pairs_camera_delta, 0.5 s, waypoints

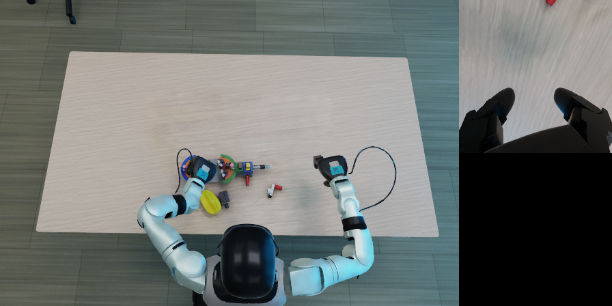R 316 75 1084, -2 29 96, -41 -88 25, 48, tips -13 53 128, -13 109 126, -47 42 56. L -108 69 1148, -27 8 96, 68 -69 25, 9, tips 9 71 124, 9 88 127, 46 40 54. Camera 1200, 1 -30 -95

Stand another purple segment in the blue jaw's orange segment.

R: position x=+0 y=-1 z=-1 rotation rx=-0.1 ry=-0.3 rz=+0.5 grip=+6 thumb thumb_x=+0 thumb_y=+1 thumb_z=+0 index index_x=+0 index_y=-1 index_z=+0 middle middle_x=+0 middle_y=+0 middle_z=+0 | L: position x=+3 y=-5 z=-3 rotation rx=+1.4 ry=+0.1 rz=+0.0 grip=-9 index index_x=+0 index_y=+0 index_z=+0
